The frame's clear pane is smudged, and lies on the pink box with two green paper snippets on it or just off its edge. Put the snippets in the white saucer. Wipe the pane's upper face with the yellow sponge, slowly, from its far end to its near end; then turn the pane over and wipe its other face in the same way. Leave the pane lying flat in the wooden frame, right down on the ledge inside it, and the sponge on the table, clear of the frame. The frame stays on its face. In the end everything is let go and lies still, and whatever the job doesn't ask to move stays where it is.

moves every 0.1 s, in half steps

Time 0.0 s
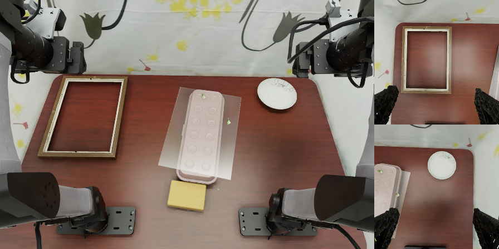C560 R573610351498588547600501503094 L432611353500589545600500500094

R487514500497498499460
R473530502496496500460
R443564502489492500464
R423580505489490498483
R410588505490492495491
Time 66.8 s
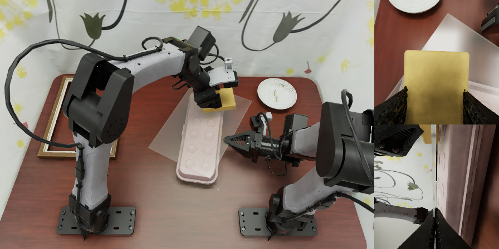C560 R528666335405511529511599500002 L527663365554584504510499400060

L468498442495498508500
L468498443495498508500
L468498443496496508500
L467498444496496508500
L467498446496496508500
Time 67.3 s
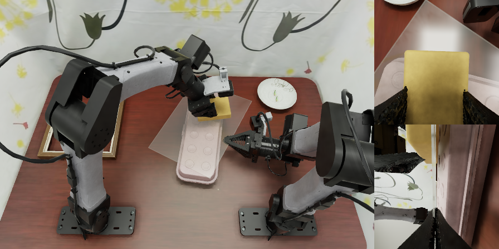C560 R528666335405511529511599500002 L522664357554584503509498400060

L468498448496496508500
L468496448496496508500
L467496446496496508500
L467498444496498508500
L466498449496496508500
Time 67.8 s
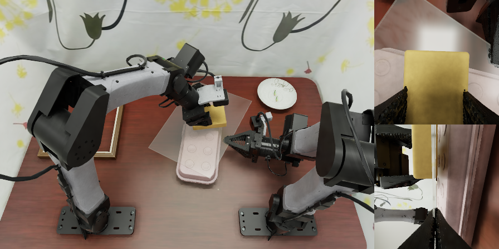C560 R528666335405511529511599500002 L518664349554584503509498400060

L466498449496496508500
L467498450498496507500
L467496450498496507500
L467496450498496507500
L466498449498496507500
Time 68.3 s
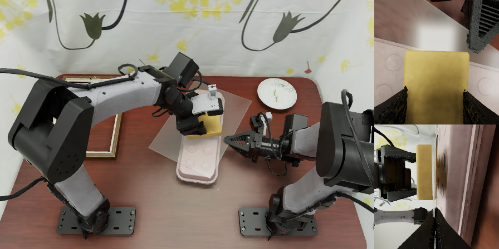C560 R528666335405511529512599500002 L514664342554584503509497400060

L467498450498496507500
L467498452498496507500
L468498454498496507500
L466498453498496507500
L466498453500496506500
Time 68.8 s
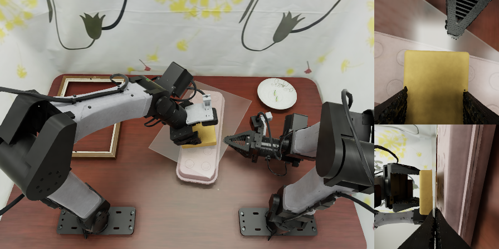C560 R528666335405511529512599500002 L510664335553585502509497400060

L466500453500496506500
L466500455500496506500
L466500455498496507500
L466502455498496507500
L466502455500496506500
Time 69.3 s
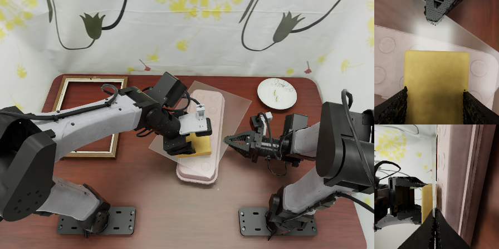C560 R528666335405511529512599500002 L506665328553585502509497400060

L466500455500496506500
L472500465500496504500
L474500471498496505500
L475500473498494505500
L476500470500496504500
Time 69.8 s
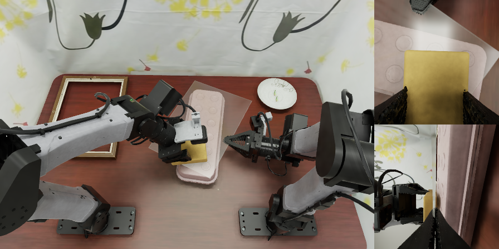C560 R528666335405511529512599500002 L503665323553585502509497400060

L477498472500496504500
L478500474500496506500
L478500474500496506500
L478500474500496506500
L476500477500496504500
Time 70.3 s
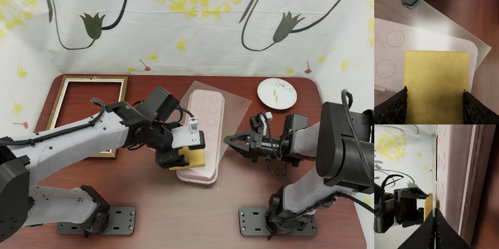C560 R528666335405511529512599500002 L502665320553585502509497400060

L480500482498496505500
L482500485498496505500
L483500487498496505500
L483500487498496505500
L500500500500500500500
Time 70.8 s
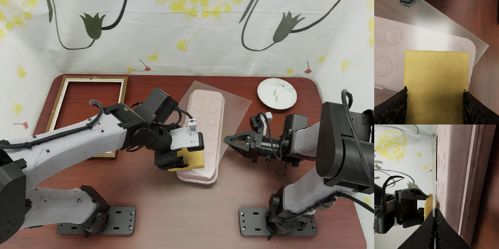C560 R528666335405511529512599500002 L501666319553585503509498400060

L500500500
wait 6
L500482489
L501462478
L505456426501498508500
L508454382503496514500
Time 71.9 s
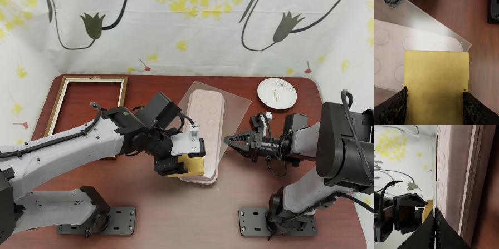C560 R528666335405511529512599500002 L501664314551586501507497400060

R498482501 L509464352504492518500
R498464501 L500482351503482520500
R485448506 L490544399503472520500
R472440510499496498498 L490592444504468516500
R446440520499490498498 L495604498507466506500
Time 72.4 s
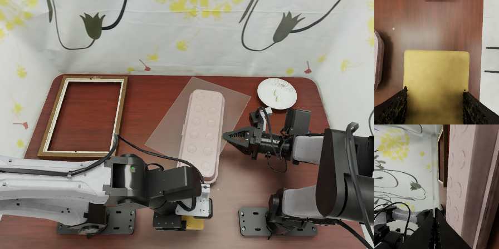C560 R525658335404511527512599499002 L499671281534594497500497400060

R430438535499488496498 L521582516508474493500
R405452548498486494498 L546534519507482478500
R387456563504488492498 L555508516507488474500
R374458581510488492498 L548494514506492476500
R369460591515490494498 L536492512506494481500
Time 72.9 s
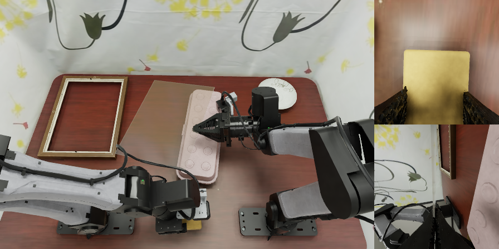C560 R502653338402517506516598491002 L499681282534594501508498400060

R368468592516490496498 L529490510505494485500
R364478589516490496498 L528490511506494487500
R362490583516488496498 L525490510506496487500
R361498579516488496498 L525490510506496487500
R362512572511486494498 L521492509505496490500
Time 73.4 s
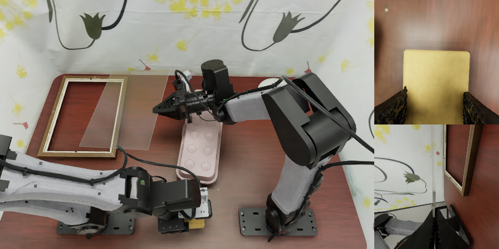C560 R476651350402519493520598496002 L501681283537593503510499400060

R365524567506484493498 L515492505504498492500
R373530560505484492498 L510494503
R382534554505484492498 L504498500
R410528540508490493498
R435526531509492495498
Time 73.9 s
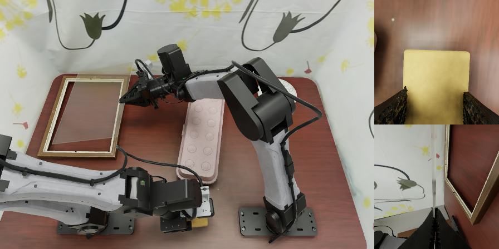C560 R451655360405522479524597496002 L503680283540592505511500401060

R466520519509496497498
R480516516513500500498
R487512511513500501498
R488510513513500501498
R488510513513500501498
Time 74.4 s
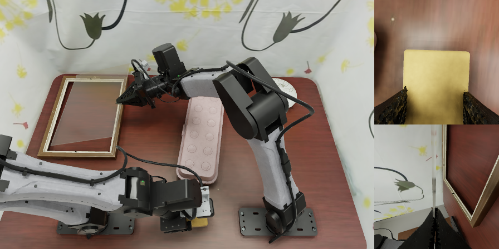C560 R448656361406524477526596494002 L503680283540592505511500401060

R488508513514500503498
R487506511514500503498
R490502508511500502498
R492496507510500503498
R496492506508500504498
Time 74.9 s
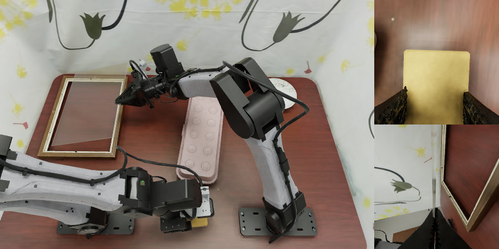C560 R447658362406525478526596499002 L503680283540592505511500401060

R499494503
R499496503
R499496503
hold
hold
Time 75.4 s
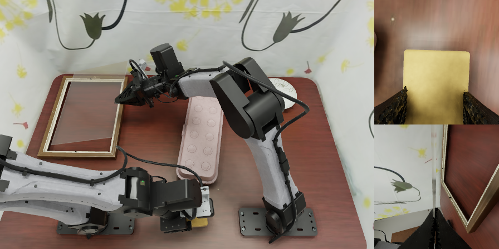C560 R447657362406525479526597500002 L503680283540592505511500401060

hold
hold
hold
hold
hold
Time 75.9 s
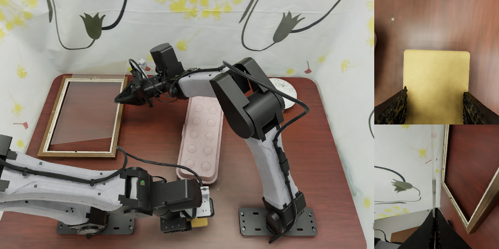C560 R447657363405525479525597501002 L503680283540592505511500401060

R493506498 L500498500498500501528
R484512497 L500500500498500501528
R470522494 L500490500498500501517
R457528493498500501498 L500478500
R455530493 L500454500
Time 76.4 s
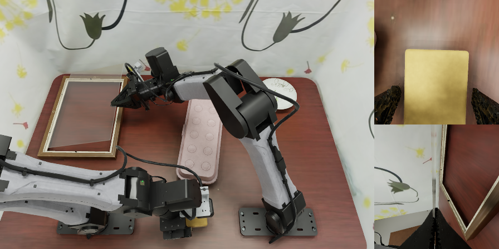C560 R442661361406525478525597502002 L502680283539592505511500401087

R460528496 L503432501
R477514502501502502498 L507436502
R488506507 L503440501
R495502508 L491452499
R495504508 L493448498
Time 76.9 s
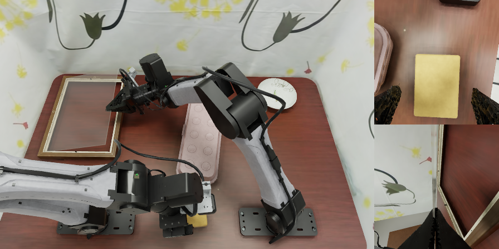C560 R438665361406524477524597503002 L503671284540592505511501401087

R496506506 L497454499
R497510503 L497460499
R497512503 L496464500
R497512503 L497464499
R497514503 L502468499
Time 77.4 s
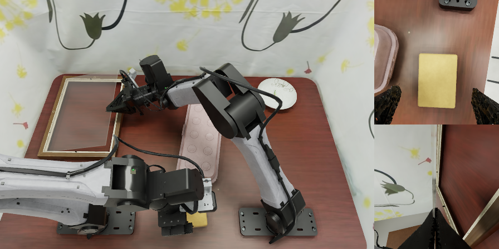C560 R438666361405524478523597504002 L503665284539592505511501401087

R498516505 L502474499
R496516508 L502480499
R497516510495502498498 L504480499
R500516511494502496498 L506478498
R502514510494502496498 L506478498
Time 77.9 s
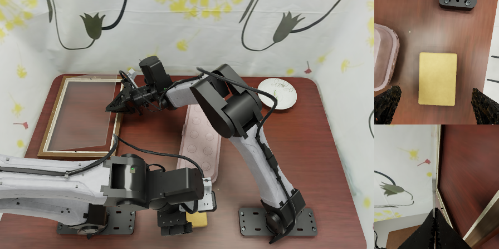C560 R437668362405523478523597504002 L502665284538592505511501401087

R503508509 L506482498
R504506505495502498498 L502490499
R503508503494502496498
R505510502494502496498
R505510502494502496498
